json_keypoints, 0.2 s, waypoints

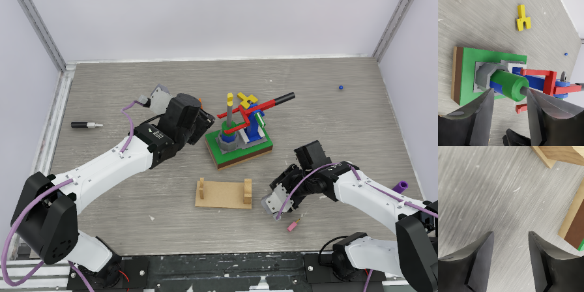R 226 -169 39, 20 50 -84, 71 52 48, 39. L 351 48 187, 79 -20 -58, 34 -64 69, 36. Camera -182 16 959, 51 -1 -86, -3 -100 -1
{"right": {"points": [202.2, -229.1, 140.5, 204.7, -184.0, 25.4, 246.9, -153.5, 53.5]}, "left": {"points": [256.0, 72.5, 256.4, 360.3, 30.2, 206.3, 341.2, 66.1, 167.6]}}

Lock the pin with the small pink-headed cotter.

{"right": {"points": [173.4, -220.4, 154.6, 165.4, -198.2, 33.3, 209.7, -163.2, 51.2]}, "left": {"points": [257.6, 75.5, 255.9, 362.1, 33.1, 206.1, 343.4, 69.5, 167.6]}}
